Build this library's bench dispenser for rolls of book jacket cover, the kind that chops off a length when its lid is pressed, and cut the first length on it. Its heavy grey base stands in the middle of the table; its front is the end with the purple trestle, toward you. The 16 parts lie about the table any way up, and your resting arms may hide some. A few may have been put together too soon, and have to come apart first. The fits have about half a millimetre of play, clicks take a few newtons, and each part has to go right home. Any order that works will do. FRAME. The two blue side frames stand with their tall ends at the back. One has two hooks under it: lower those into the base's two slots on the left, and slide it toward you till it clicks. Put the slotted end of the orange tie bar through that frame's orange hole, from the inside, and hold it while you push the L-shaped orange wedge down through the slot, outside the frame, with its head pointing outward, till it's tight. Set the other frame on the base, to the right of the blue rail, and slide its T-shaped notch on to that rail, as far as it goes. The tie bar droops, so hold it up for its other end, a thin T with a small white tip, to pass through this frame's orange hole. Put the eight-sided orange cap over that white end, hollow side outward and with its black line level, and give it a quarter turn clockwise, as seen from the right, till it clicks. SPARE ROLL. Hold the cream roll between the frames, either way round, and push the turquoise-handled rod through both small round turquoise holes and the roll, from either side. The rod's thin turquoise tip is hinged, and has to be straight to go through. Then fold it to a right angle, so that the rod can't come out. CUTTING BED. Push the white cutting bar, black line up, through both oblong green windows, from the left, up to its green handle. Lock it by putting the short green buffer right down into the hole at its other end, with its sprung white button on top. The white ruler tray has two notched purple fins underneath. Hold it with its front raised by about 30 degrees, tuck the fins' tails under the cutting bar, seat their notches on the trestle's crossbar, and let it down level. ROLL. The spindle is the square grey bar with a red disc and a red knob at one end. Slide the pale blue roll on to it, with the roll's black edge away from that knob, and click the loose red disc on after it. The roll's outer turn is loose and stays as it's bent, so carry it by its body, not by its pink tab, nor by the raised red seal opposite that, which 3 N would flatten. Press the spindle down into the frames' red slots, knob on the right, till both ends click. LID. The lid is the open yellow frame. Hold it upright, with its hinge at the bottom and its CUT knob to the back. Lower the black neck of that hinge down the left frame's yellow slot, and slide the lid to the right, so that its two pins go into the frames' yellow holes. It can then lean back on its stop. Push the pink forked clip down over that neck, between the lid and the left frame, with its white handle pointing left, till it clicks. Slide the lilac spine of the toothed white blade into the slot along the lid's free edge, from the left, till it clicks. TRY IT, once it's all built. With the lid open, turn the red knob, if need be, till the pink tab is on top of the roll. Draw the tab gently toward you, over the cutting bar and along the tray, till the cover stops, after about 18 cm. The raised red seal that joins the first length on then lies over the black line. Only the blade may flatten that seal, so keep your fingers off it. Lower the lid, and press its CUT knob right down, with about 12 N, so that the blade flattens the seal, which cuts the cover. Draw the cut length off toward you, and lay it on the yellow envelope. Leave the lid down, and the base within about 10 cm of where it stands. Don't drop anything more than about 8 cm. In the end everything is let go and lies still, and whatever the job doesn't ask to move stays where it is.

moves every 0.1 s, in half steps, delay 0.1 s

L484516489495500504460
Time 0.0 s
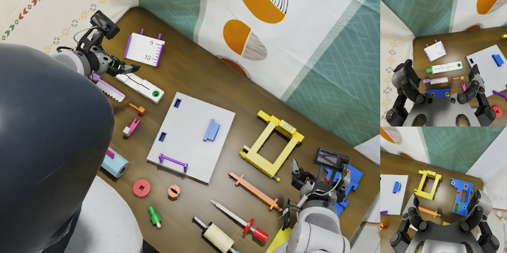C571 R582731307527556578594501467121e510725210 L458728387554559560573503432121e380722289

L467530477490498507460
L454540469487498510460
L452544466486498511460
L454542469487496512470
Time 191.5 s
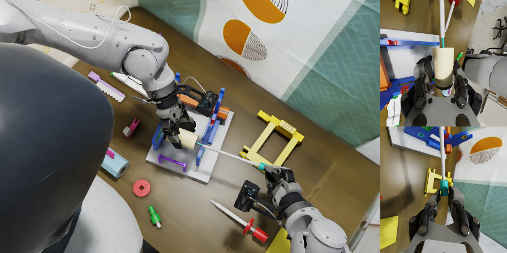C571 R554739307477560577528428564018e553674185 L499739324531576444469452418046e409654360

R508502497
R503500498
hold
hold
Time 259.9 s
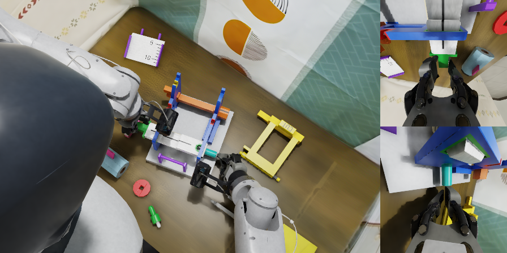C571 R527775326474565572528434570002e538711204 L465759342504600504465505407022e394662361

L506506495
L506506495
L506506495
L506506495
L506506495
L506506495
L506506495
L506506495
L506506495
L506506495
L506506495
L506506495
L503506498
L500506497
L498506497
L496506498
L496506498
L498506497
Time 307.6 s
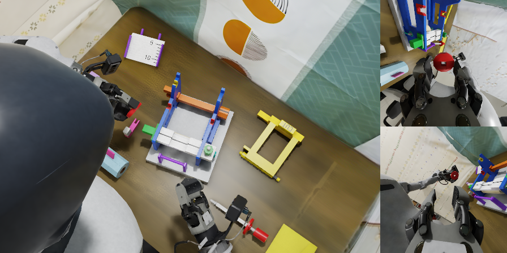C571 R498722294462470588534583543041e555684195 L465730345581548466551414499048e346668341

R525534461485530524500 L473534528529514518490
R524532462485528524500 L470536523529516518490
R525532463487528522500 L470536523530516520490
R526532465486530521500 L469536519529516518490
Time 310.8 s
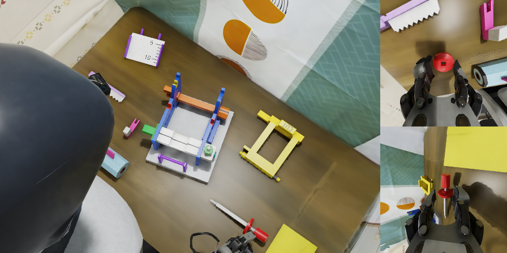C571 R545768266575548546478583448041e537697180 L429773354522596515560498420047e348669342

R503506498
hold
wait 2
L500510500
L500516500500498497490
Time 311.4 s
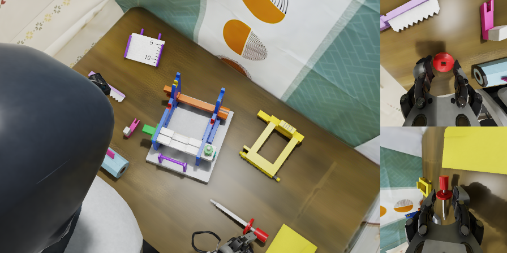C571 R545769266575549544477582448041e535697180 L429773354523596515560498420047e348669342

L500516500
L498514497
L500514497
L500518497
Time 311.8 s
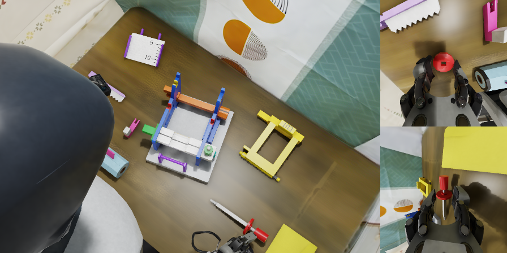C571 R545769266575549544477582448041e535697180 L429776354524596515561498421047e348671342

L500512500
L500510500
L500510500
L499508498
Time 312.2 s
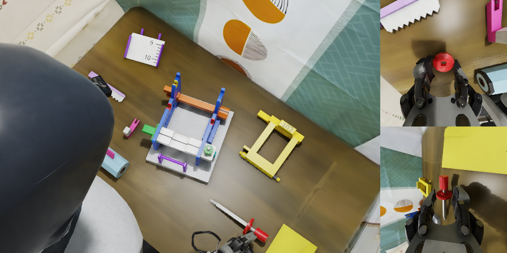C571 R545769266575549544477582448041e535697180 L429778354524596515561498421047e349672342

hold
hold
hold
R503500500499494508500 L499502498500500500520
R506502501496490515500 L499502498500500500520
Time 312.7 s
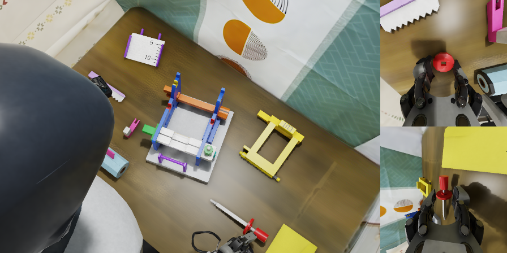C571 R545770266573552545475581447041e537694180 L429778354524596515561498421049e349671342

R516494501497484520500 L495486496500500500516
R517494500495478524500 L492468496
R519492498494480519500e551418501 L494448489499506498500
R519492498496484515500 L498436484497514500500
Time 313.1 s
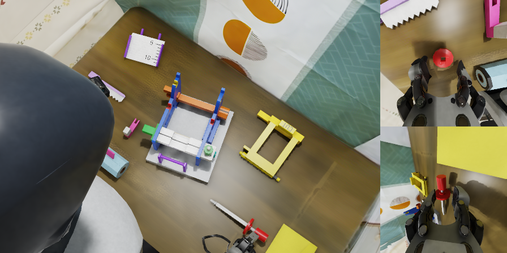C571 R547770266557564551469574441041e545683180 L427773352524596514559497419065e347668341

R512494499499492508500 L510442480497526500500
R507494500 L520454477496534498500
L522464476494536499513
L520470477494536499513
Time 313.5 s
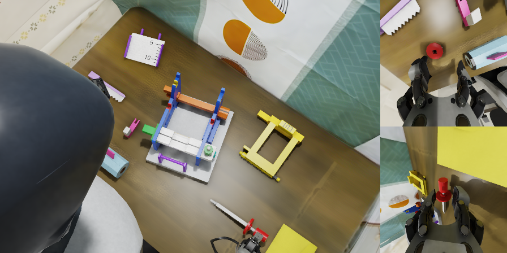C571 R548769266553567553468573439041e549677180 L429764346525597503539493408070e345664341

L522476476496536498508
L523480475496538498500
L524486472494538499500
L523490475494536499500
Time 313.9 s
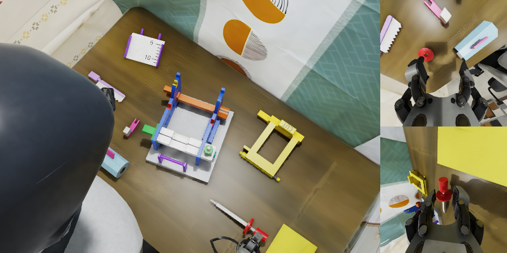C571 R548769266553567553468573439041e549677180 L433761339525596491511488401078e347664343

L522492473494538499500
L521494474493538500500
L521498474493536500500
L522500473494536499500
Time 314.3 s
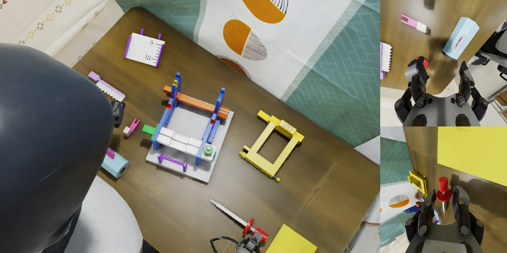C571 R548769266553567553468573439041e549677180 L437760333521596479484482403078e352668346

L521504472494538499500
L519508473494536499500
L512506486497520500500
L512508489498516501500
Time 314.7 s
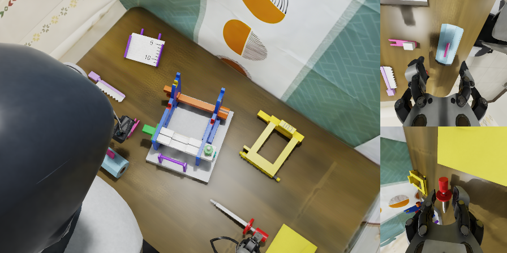C571 R548769266553567553468573439041e549677180 L440761327515594471462479410078e358671349

L510510487498520501500
L512510486497520500500
L507508490497516500500
L505504496498508501500
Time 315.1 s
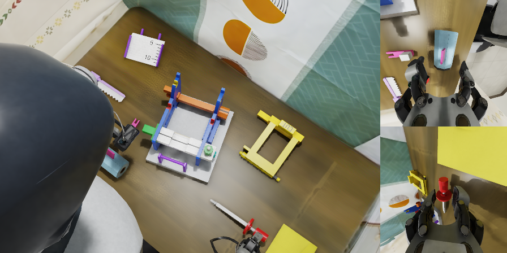C571 R548769266553567553468573439041e549677180 L442763324511594467450477417078e362674351

L505504496500506500500
L505506494499510498500
L507508490497512500500
L507508492498512501500
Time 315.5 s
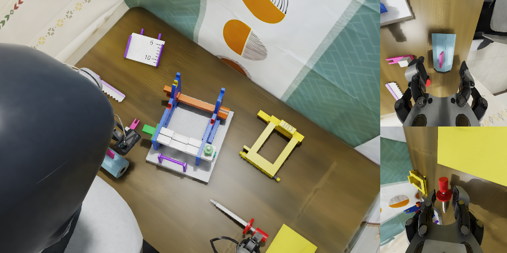C571 R548769266553567553468573439041e549677180 L443765322508593465444475421078e365675351

L505504496500506500500
hold
hold
hold
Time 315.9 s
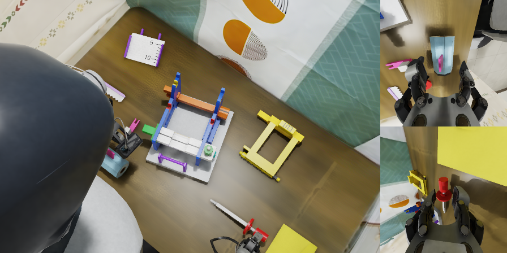C571 R548769266553567553468573439041e549677180 L443765322507593465442475422078e367676352

hold
hold
hold
hold
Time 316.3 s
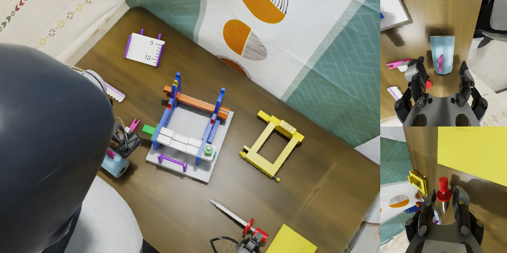C571 R548769266553567553468573439041e549677180 L443765322507593465442475422078e367676352

hold
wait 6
R510510507 L501516494500502500500
R519520516 L503530490
R518514511 L499526488
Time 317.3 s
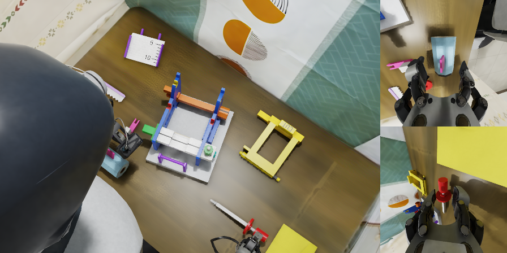C571 R549771267552567553469573439041e549678180 L444768322508594466441476423078e367677352

R517512512 L499522488
R515514514 L500524490
R515514514 L499524488500502503500
R511512512 L498518491
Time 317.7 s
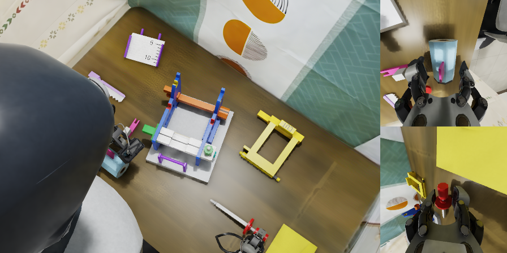C571 R552774269552567553469573439041e548681180 L444772320507594465441476423078e369679351

R508506507 L501510494
R508506507 L499512496
R509508508 L500514493
R508506507 L498512494
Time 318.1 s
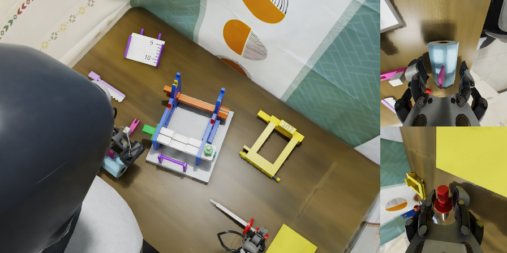C571 R553775270552567553469573439041e547682181 L444774319506594466441476423078e370680351

R505502504 L499506496498500501484
R504502502 L499504498498500501484
R504502502 L498502497498500501490
L498502497
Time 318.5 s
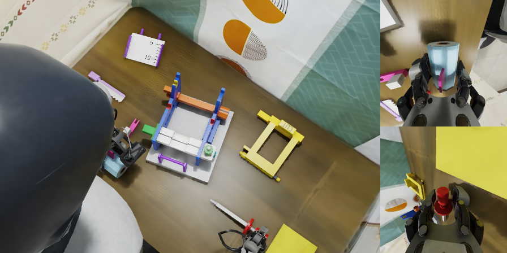C571 R554776270553567553469573439041e547683181 L444775319506594465441475423063e371681351

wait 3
L500500497
L502498499
L500494500
L500492500
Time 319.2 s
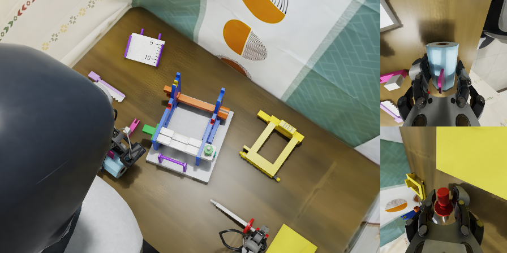C571 R554776271553567553469573439041e547683181 L444775318506593465441474423063e371681351

L501492502
L502494503
R500500500497500500460 L502496503502500499460
R500500500497500500460 L501498502502500499460
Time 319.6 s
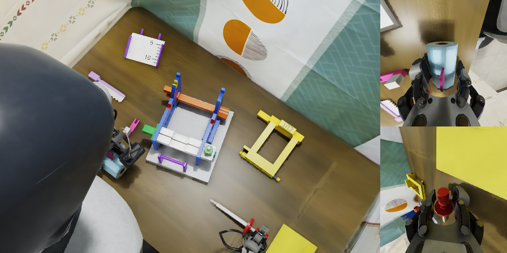C571 R554776270553567552469572438027e547683181 L444774318506593465441474423060e370681351

R500498503500500500474 L502498503502500499460
R498498501500500500475 L501498502500500500460
R497498500500500500475 L501498502500500500460
hold
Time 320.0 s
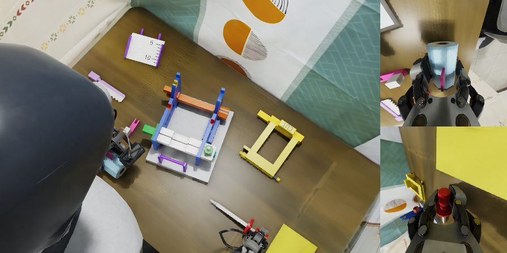C571 R554776271553567552469573439026e547683181 L444774318506593465441475423059e370680351

hold
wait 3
R501486502 L500484500
R501472502 L500470500
R496468508504498505490 L508448497496496498490
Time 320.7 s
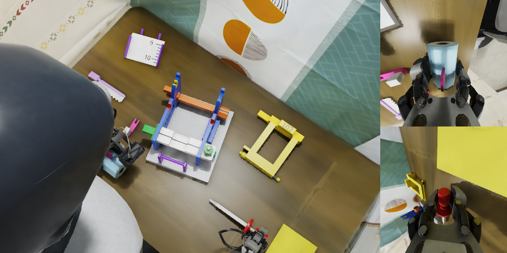C571 R554773271553567552468572439026e548681181 L444771318505593465441474423059e369679352

R490470513504498509490 L511434492493492498490
R491476512503500508490 L511440494496492498490
R482490519506500511490 L514442489492490499490
R471502525508498517490 L518438481486486498490
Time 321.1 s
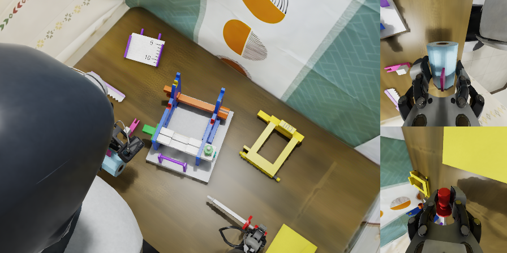C571 R550769273547570554464571440026e550678181 L445759315508591459446469422059e367674353

R466506528508498521490 L521434482486484498490
R480502520505500514490 L513456490492490499490
R481502524508500514490 L516454491492490499490
R469504531510500520490 L520442483484486499490
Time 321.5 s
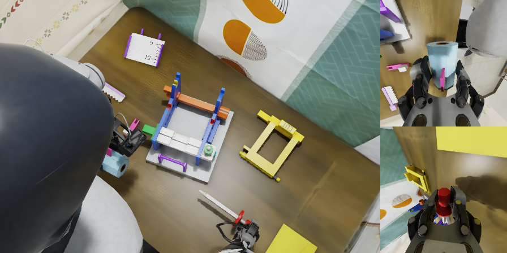C571 R544771278537572558455569443026e549679181 L449748312512587452454462420059e366671353

R467504535510500520490 L524432482483484498490
R479502526507500512490 L514458492492488499490
R479498526508500514490 L517458492492488499490
R467498533510500520490 L522442486486484501490
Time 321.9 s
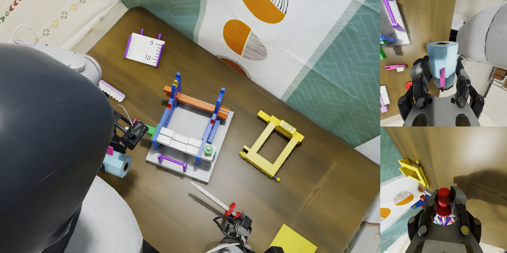C571 R537771283528573562447566446026e548682182 L452737309518581445462454420059e365668353

R463496538511500522490 L528432487484482499490
R481496524507500512490 L516460495492490499490
R482492526508500511490 L516462495490490500490
R469490536512500519490 L523444490483482500490
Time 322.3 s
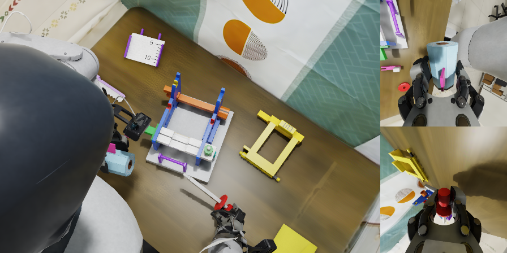C571 R531770289519572567440562450026e546685182 L456726306523576439470446422059e364666354

R465488539513500520490 L527436492484480499490
R466484541513500520490 L528436494483480500490
R464480545514500522490 L531434494481480502490
R469478541513500520490 L527444499486482501490
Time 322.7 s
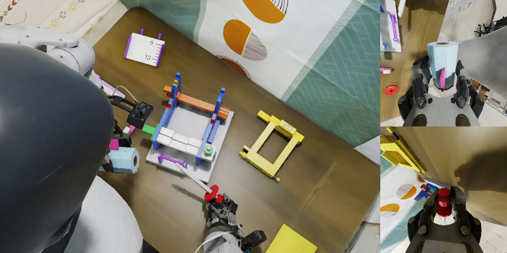C571 R523767296507568573430556455026e545689183 L462712304532567433482435426059e363664354

R470474540516500521490 L528444501486480501490
R468470544517500522490 L532438499481478502490
R475474539513500518490e481526502 L524448499486484501490
R471464545516500521490e480528503 L528446504482480503490
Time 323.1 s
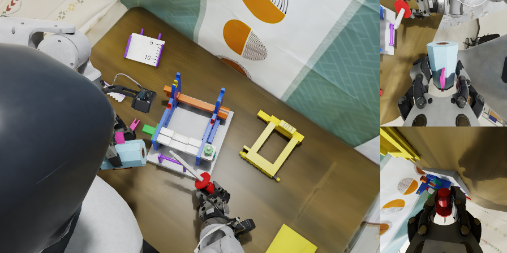C571 R516762304497560580423549459026e542694184 L467701304540560430493426433059e363662354

R463454551521502527490 L536434505476474505490
R464446552523502530490 L540430513476472505490
R468440554525500529490 L538432514476472505490
R474436552525500526490 L538438517475472507490
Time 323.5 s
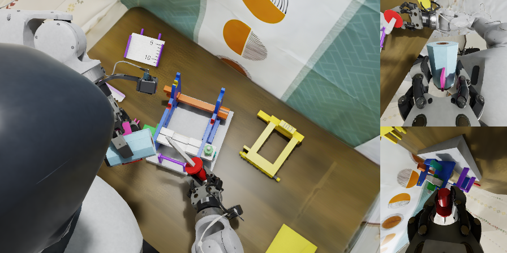C571 R508751314485545588414538466026e538699185 L475687305552549429509415448059e363661354

R477434550525502529490 L536442518473474508490
R482430546525502529490 L534446522474474509490
R485428544525502526490 L534448522474474509490
R489438536521502522490 L531454524474474509490
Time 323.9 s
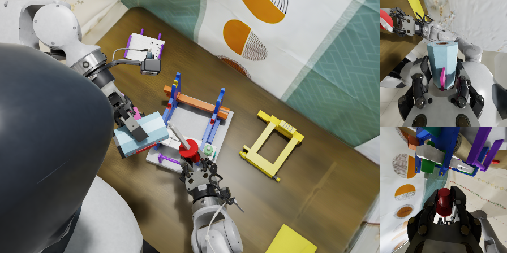C571 R503737323478526594407524472026e535704187 L482676309562539432523408469059e364660355

R493450528518502517490 L528458524473476511490
R499474516510502510490 L527460525474476512490
R502492506 L527462525474476512490
R504498502 L524466525471478512490
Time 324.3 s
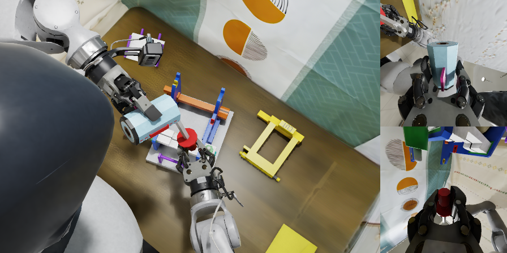C571 R502731326477517596405519474026e533706189 L487668314570532436534407491059e364659355

R504498502 L522470526472480513490
L519476526471482515490
L518476524471482515490
L517480525469482516490
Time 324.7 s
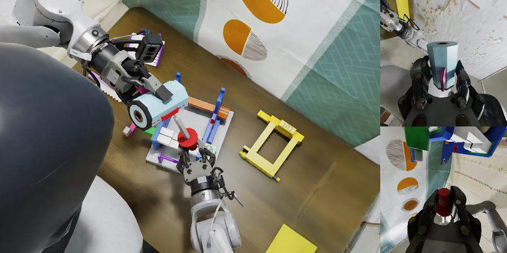C571 R502731326478516596405519475026e533707189 L491662319577526441544413520059e365660355

L514484522469484516490
L513490520469486516490
L510494517469486516490
L508500517468488517490
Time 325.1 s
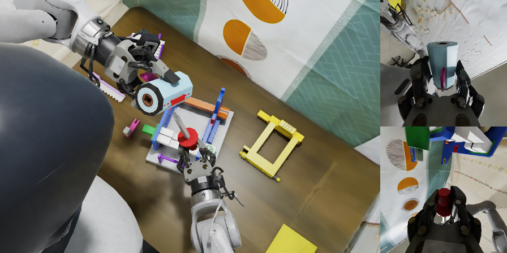C571 R502731327478516596405519475026e533707189 L494659323580521444550426544059e365660355

L504506515468490517490
L504512515466490518490
L503516510465492517490
L502522509465494517490
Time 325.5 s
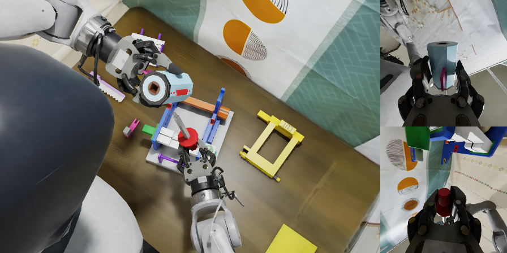C571 R502731327478516596405519475026e533707189 L495660325582517445554446564059e364660355

L500528507465496517490
L498534504464498515490
L497538502464500515490
L496538501468502511490
